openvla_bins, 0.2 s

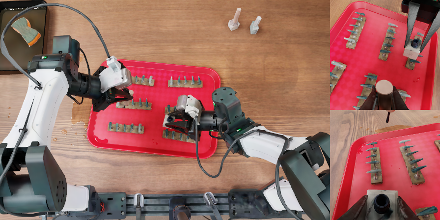R 20 30 827, -91 -2 42, 22 -87 43, 27. L -101 -40 769, 75 15 64, 20 88 -43, 13. Camera 891, 0 -29 -96

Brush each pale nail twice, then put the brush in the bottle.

128 134 132 126 129 124 0 144 139 117 141 152 126 0
